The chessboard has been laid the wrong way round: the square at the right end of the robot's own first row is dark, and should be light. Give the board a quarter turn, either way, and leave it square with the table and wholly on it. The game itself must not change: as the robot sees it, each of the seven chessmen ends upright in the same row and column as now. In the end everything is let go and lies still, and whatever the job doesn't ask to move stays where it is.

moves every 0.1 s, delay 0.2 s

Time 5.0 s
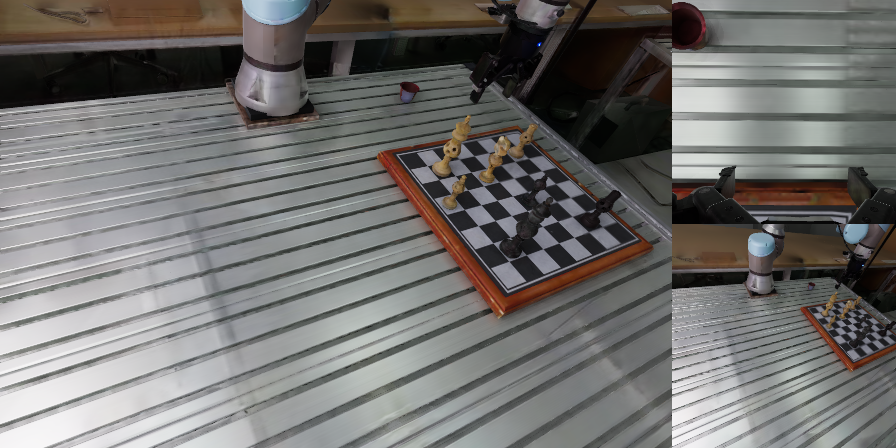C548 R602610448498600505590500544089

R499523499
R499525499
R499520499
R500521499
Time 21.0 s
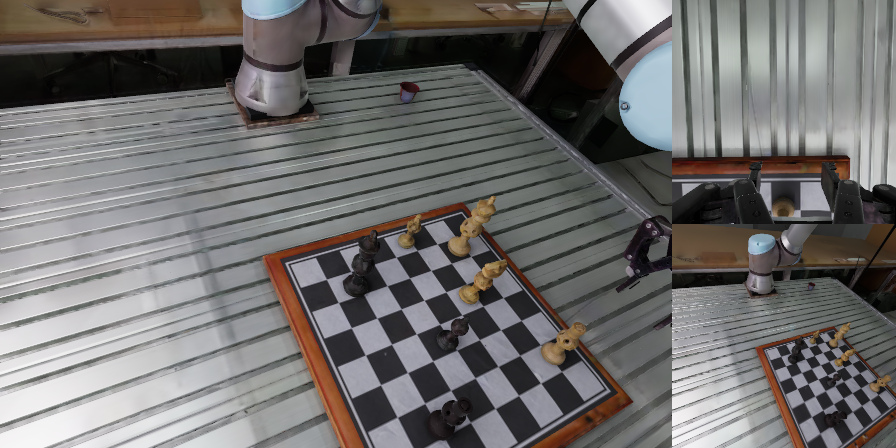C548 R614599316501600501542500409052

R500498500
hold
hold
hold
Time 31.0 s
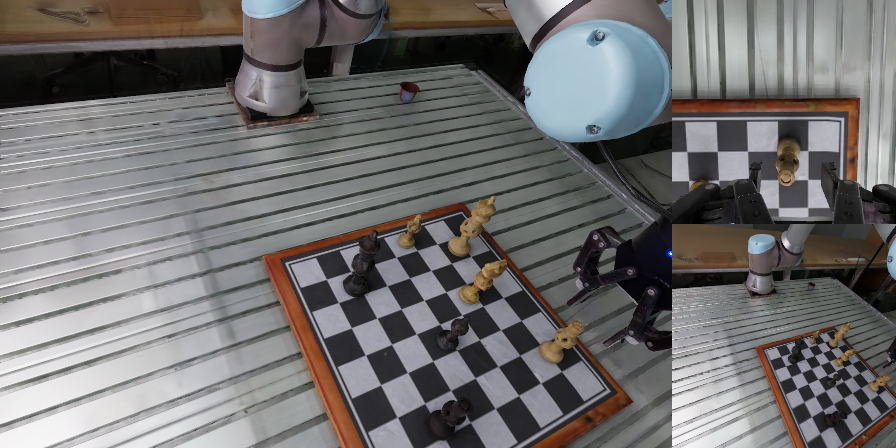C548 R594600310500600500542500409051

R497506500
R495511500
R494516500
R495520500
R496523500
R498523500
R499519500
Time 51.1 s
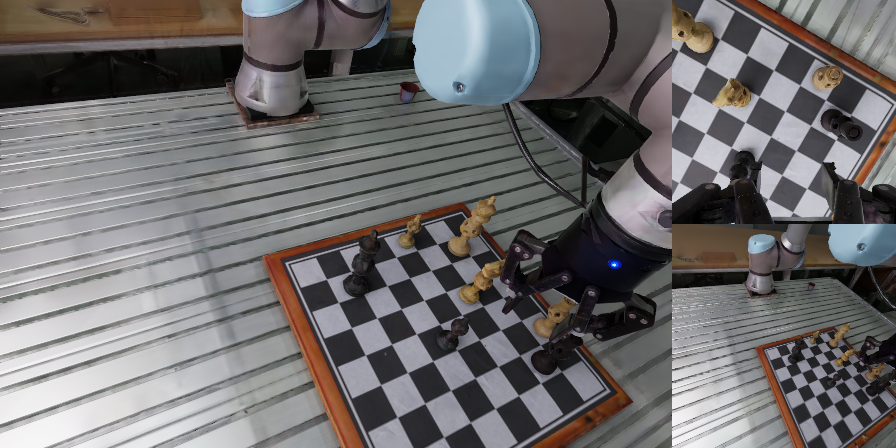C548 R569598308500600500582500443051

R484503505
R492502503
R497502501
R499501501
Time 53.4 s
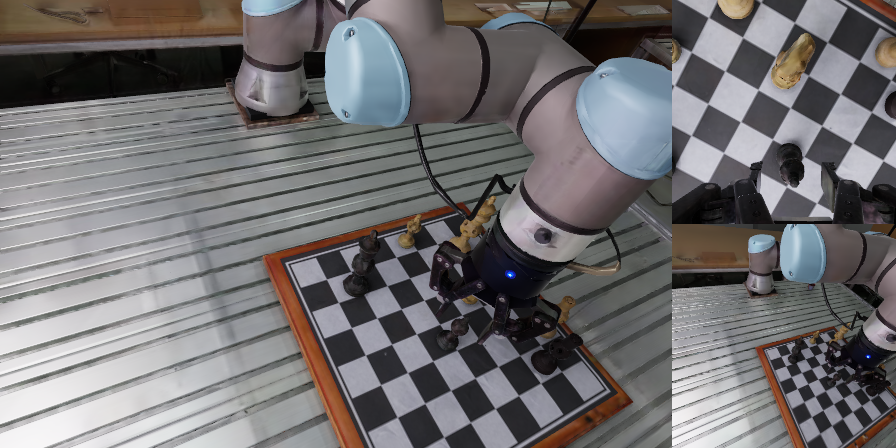C548 R558610311500600500582500443051

R500505501500500500460
R500503501
R500502501500500500462
R500502501500500500477
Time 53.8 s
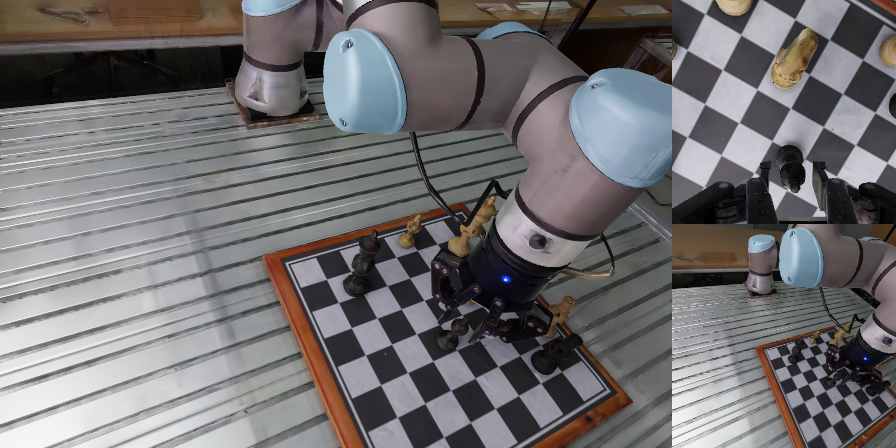C548 R557612311500600500582500443030

R500502501500500500479
R500502501501500501479
R500501501501500501479
hold
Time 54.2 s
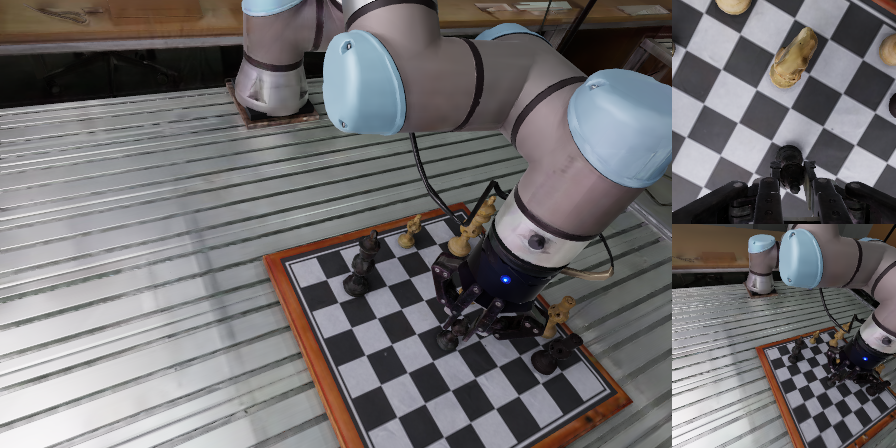C548 R558612311500600499582499442021

hold
hold
hold
R500495501
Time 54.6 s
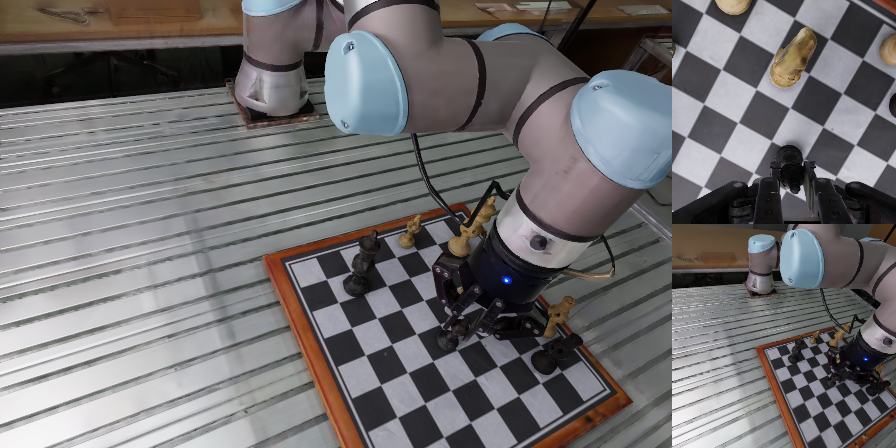C548 R558612311500600500582500442021

R500489501
R500484501
R500478500
R500481500
R500486500
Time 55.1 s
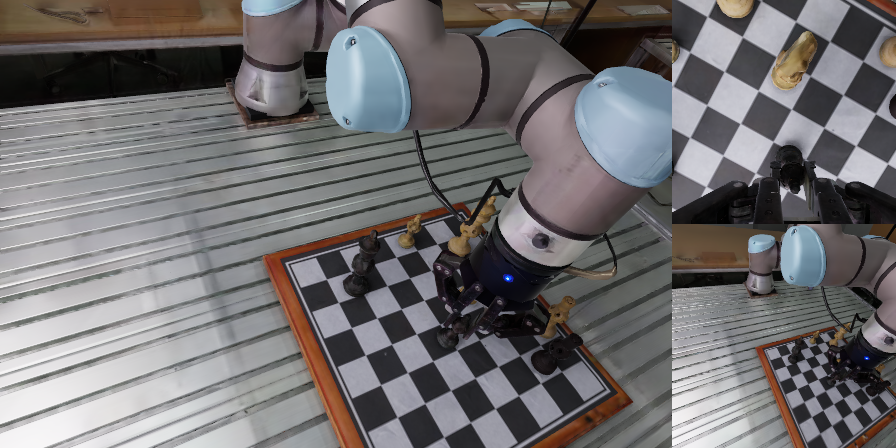C548 R558611311500600501582501442021

R500491500
R500494499
R500496499
R500497499
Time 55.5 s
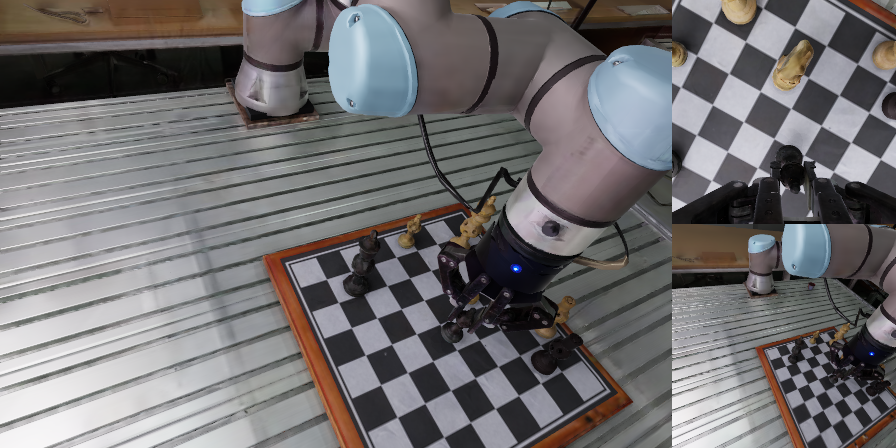C548 R558607311500600501582501442021

R500498500
hold
hold
hold
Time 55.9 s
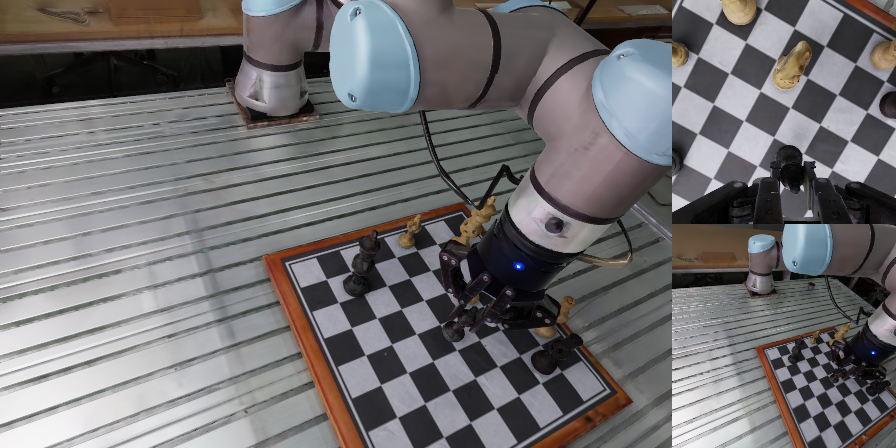C548 R558606311500600500582501442021

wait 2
R505501504
R510501507
R514503510
R516504511
R514508510
R511512509
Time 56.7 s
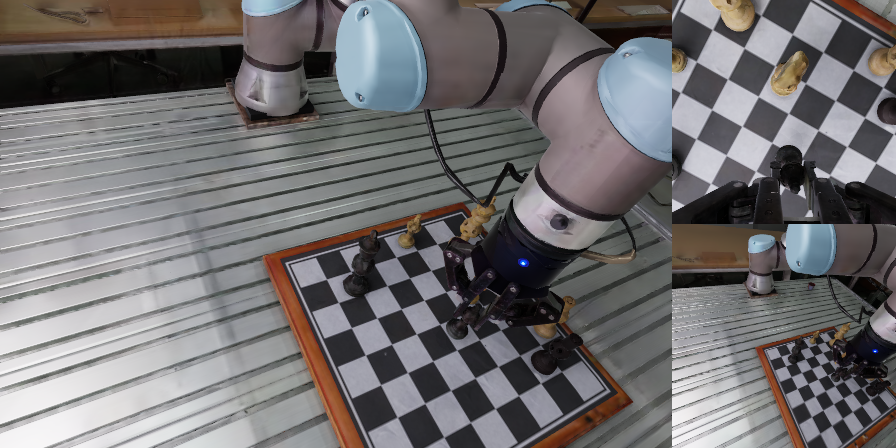C548 R559606313500600500582501443021

R507516506
R504520504
R502516502500500500531
R501512501500500500531
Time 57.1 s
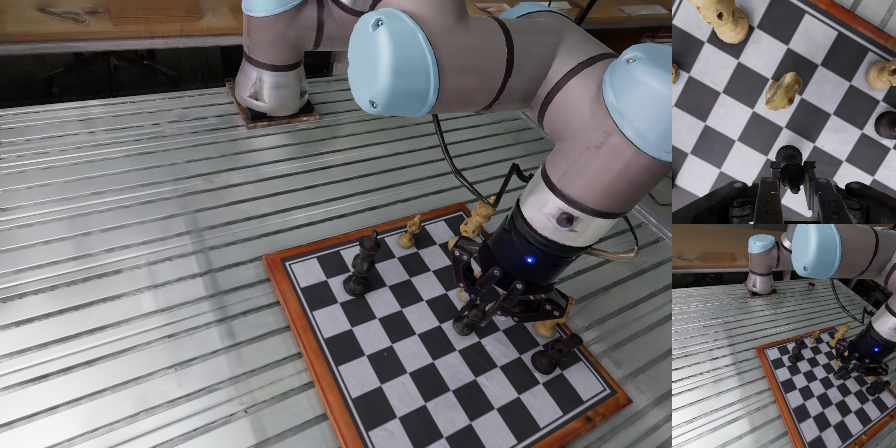C548 R562609315500600500582500443021

R500507501500500500531
R500505500500500500531
R500503500500500500522
R500502500500500500508
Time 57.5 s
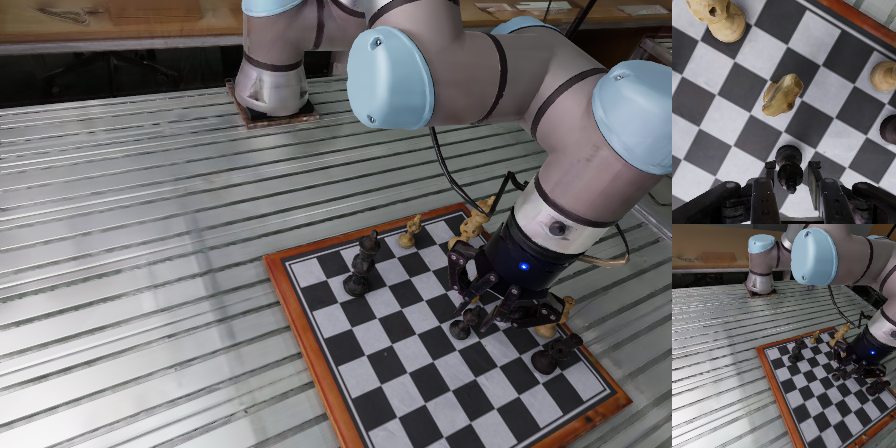C548 R563611315500600500582500443036

hold
hold
hold
hold
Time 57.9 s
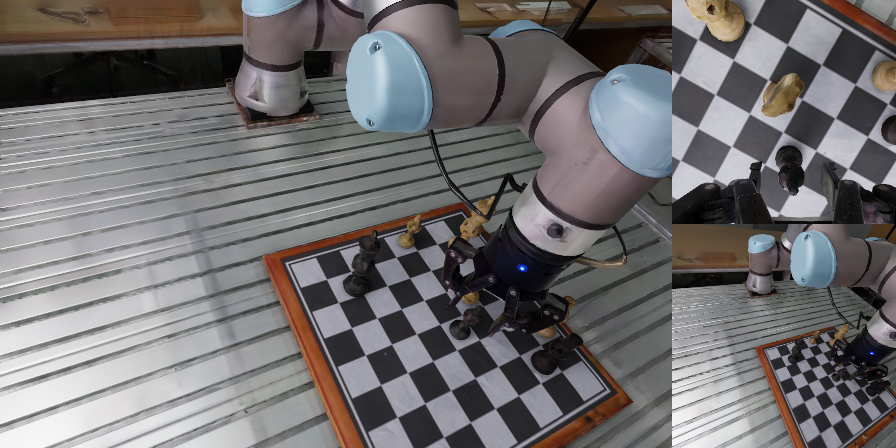C548 R563612315500600500582500443051

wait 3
R500494500
R500488500
R500482500
R500477499
R500481499
R500480499
R500479499
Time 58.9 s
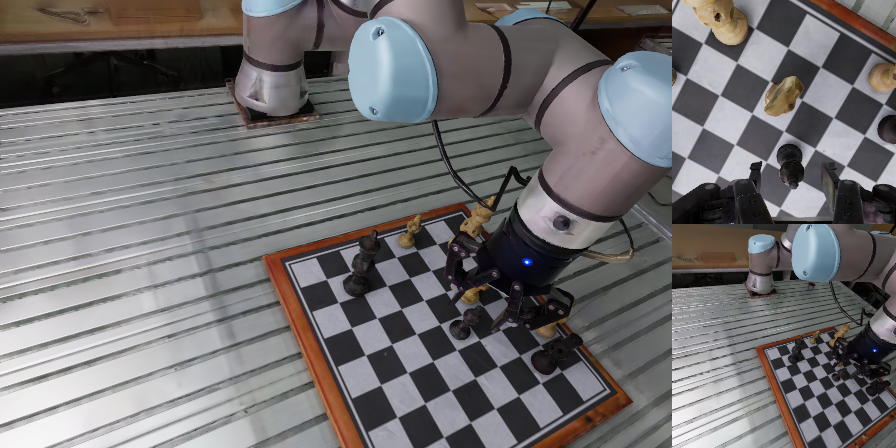C548 R563609315500600500582500443051

R500477499
R500475499
R500480499
R500486499
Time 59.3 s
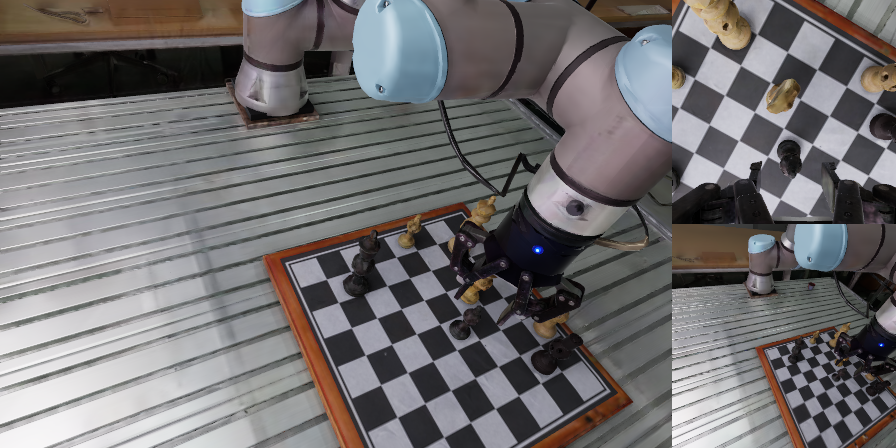C548 R563604315500600500582500443051

R500491499
R500495499
R500497500
hold
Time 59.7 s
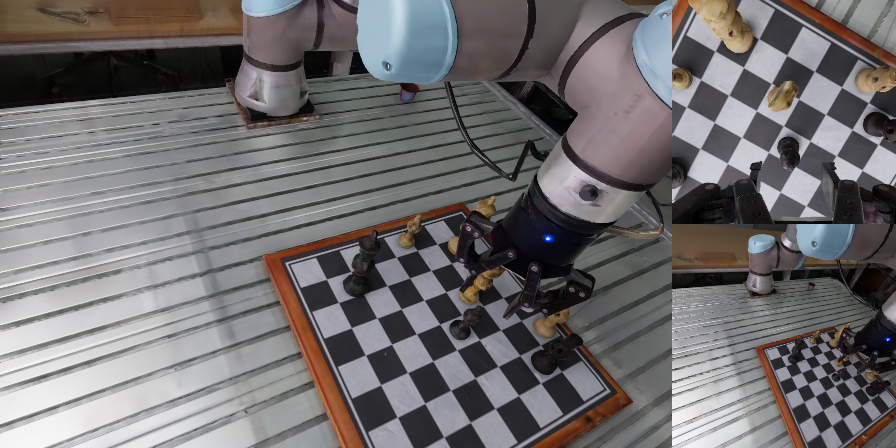C548 R563601315500600500582500443051

hold
hold
hold
hold
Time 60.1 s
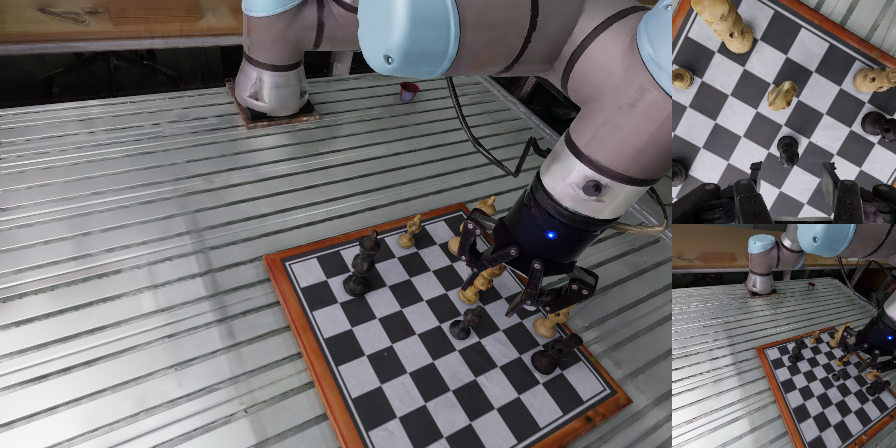C548 R563600315500600500582500443051

hold
R488493502
R460472508
R424447520
R396428535
R411439533
R412442541
R430455538
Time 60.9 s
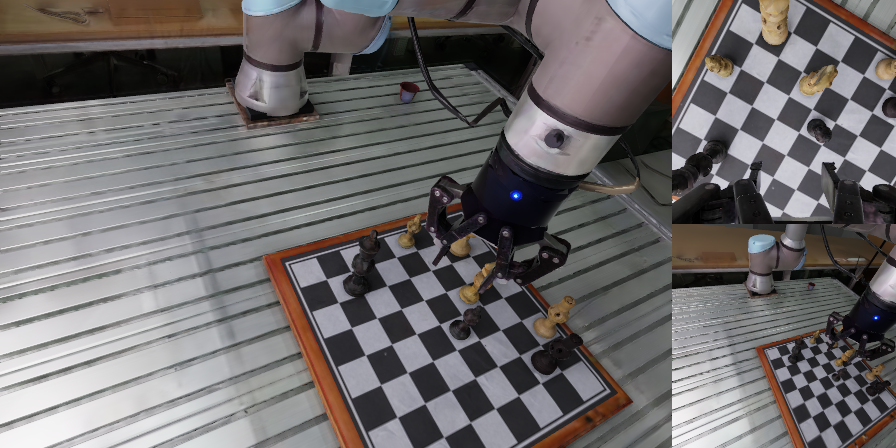C548 R548589319500600500582500443051

R451469529
R469481520
R483490511
R492495506
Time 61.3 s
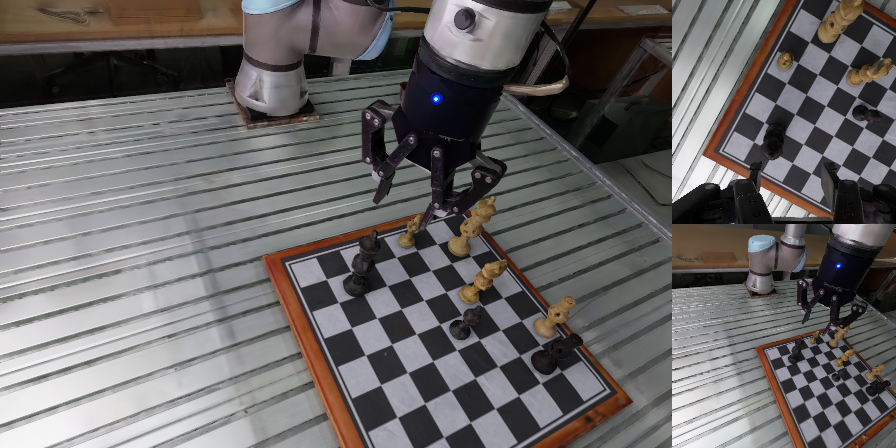C548 R530578327500600500582500443051

R496497503
R498499502
hold
hold
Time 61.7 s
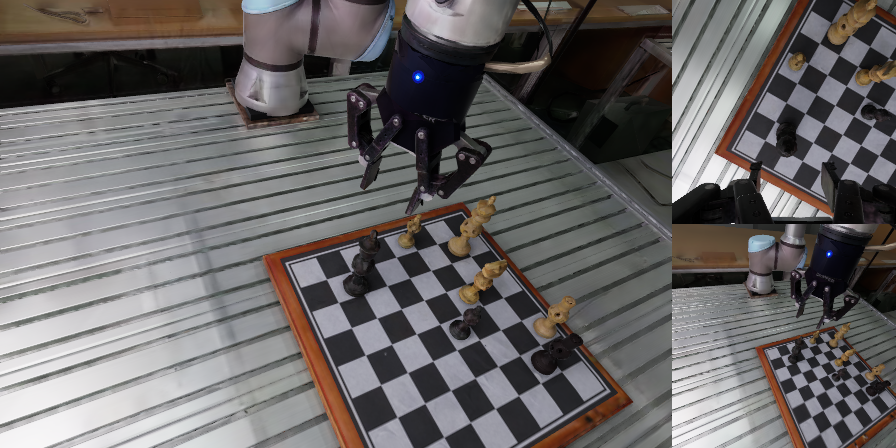C548 R527576329500600500582500443051

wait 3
R500506499
R500512499
R500518499
R499520499
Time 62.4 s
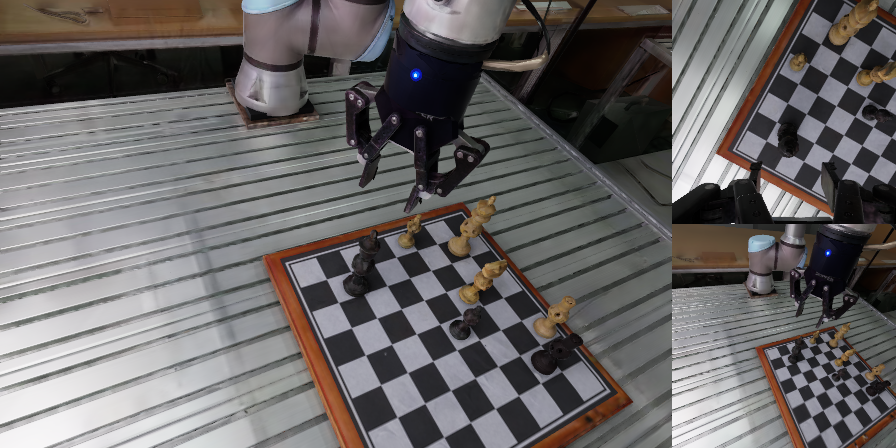C548 R527576330500600500582500443051

R499522499
R499523500
R499524500
R500524500
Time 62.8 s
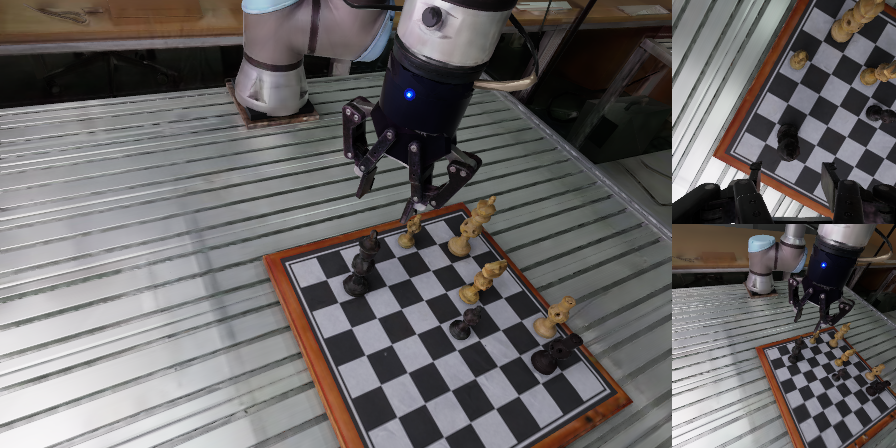C548 R527581329500600500582500443051

R500521500
R500521499
R500522499
R500523499
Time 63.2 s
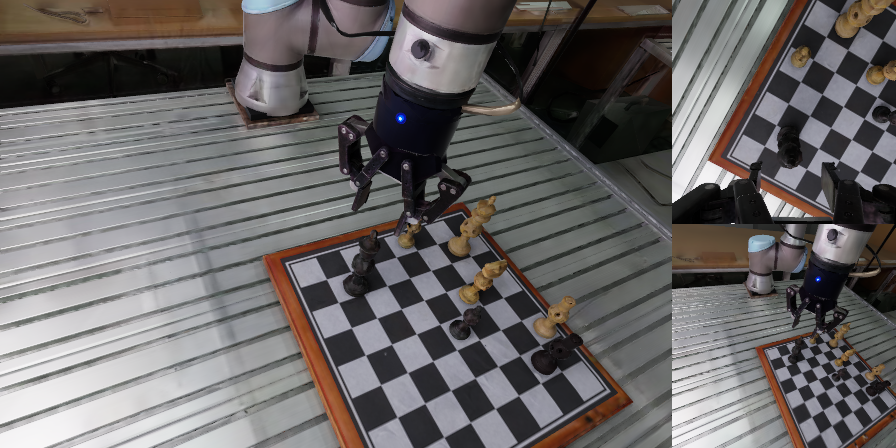C548 R527586330500600500582500443051

R500524500
R500521500
R500521500
R500520500
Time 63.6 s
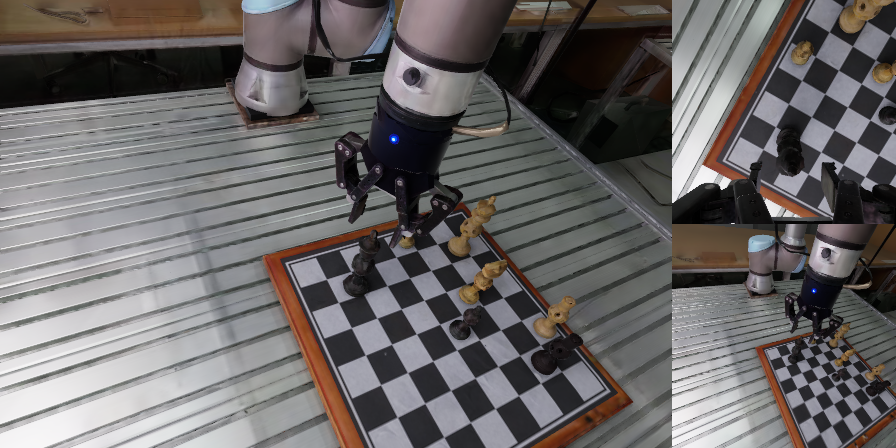C548 R527591329500600500582500443051

R500519500
R500518500
R500517500
R500515500
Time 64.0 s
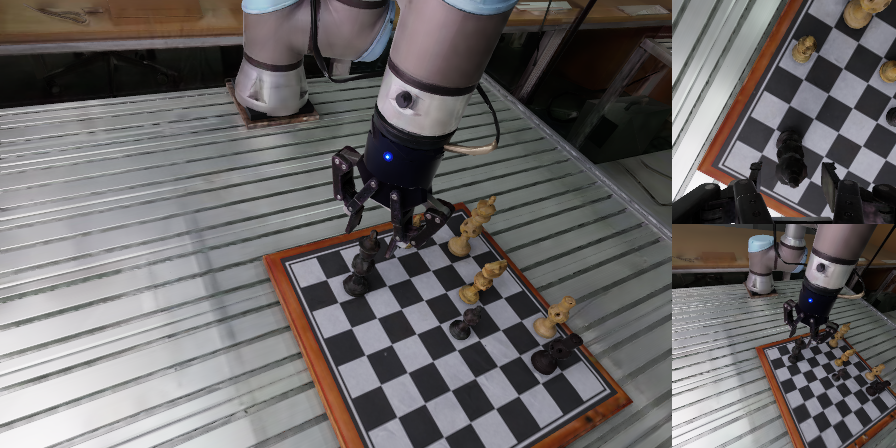C548 R527596329500600500582500443051

R500514500
R500510500
R500507500500500500460
R500504499500500500460
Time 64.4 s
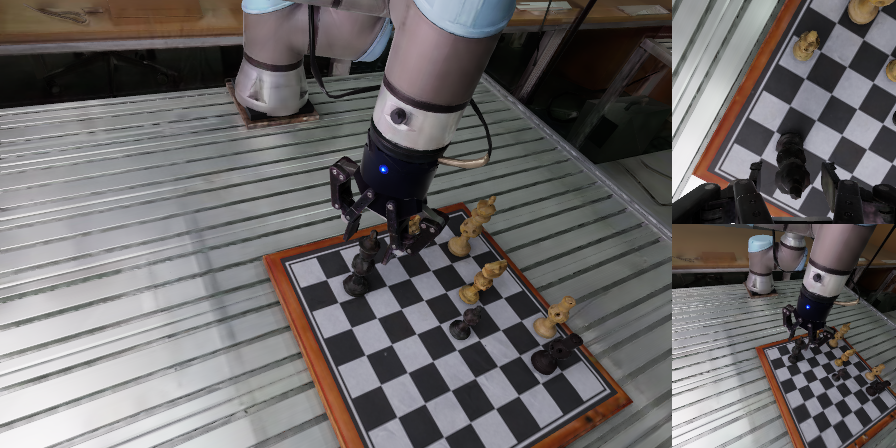C548 R527600330500600500582500443051

R500503499500500500460
hold
R500501500500500500462
R500500500500500500471
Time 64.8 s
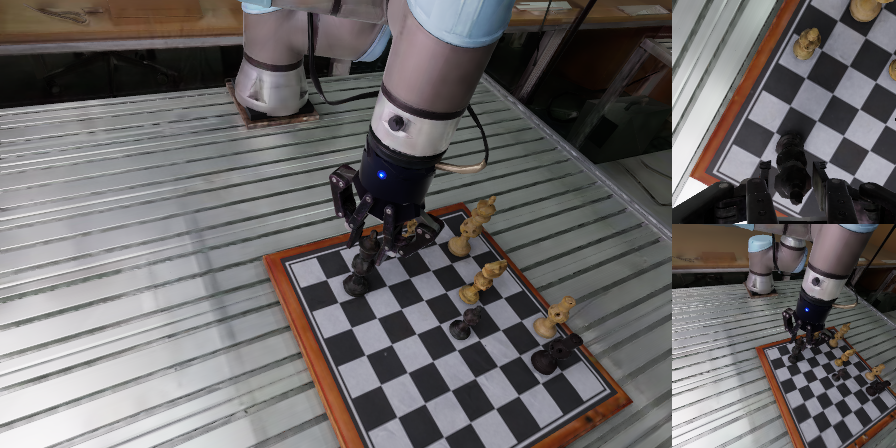C548 R527601329500600500582500443033

R500500501500500500471
R500500501501500500471
hold
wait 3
R500494501
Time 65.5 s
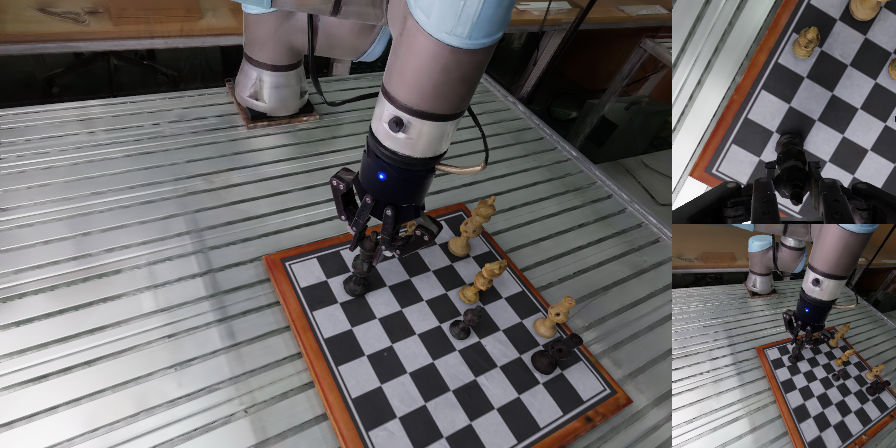C548 R527601329500600500582500443029

R500488501
R500482501
R500476499
R500480499
R500485499
